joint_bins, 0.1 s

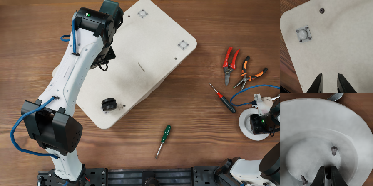R joints -39 91 38 -33 6 -42, 172 -416 18, 0 -13 -99, 3 -99 13, 7. L joints -21 113 111 -90 -19 -45, 359 177 217, 10 31 -95, 44 -87 -24, 16. Camera 33 26 909, 30 0 -95, -2 -100 -1

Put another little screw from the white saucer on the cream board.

128 128 128 128 128 128 0 128 128 128 128 128 128 43
